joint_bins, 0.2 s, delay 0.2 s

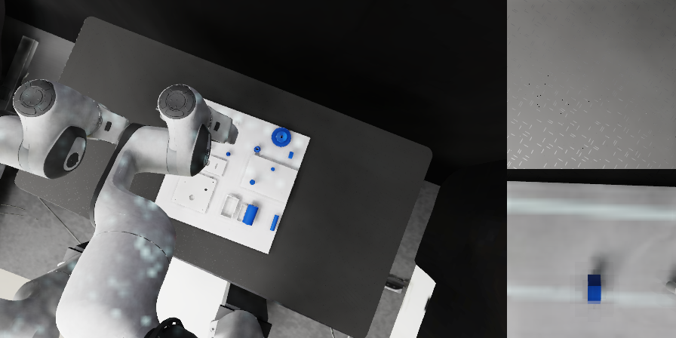R joints 56 34 -28 -111 24 140 57, 538 53 100, 0 0 -100, 3 -100 0, 39. L joints 6 4 -5 -147 0 150 47, 450 268 142, -1 -1 -100, 0 -100 1, 28. Camera 448 -132 910, 4 2 -100, 35 -94 0

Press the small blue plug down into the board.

118 142 135 141 131 129 126 130 128 128 128 128 128 128 128 97
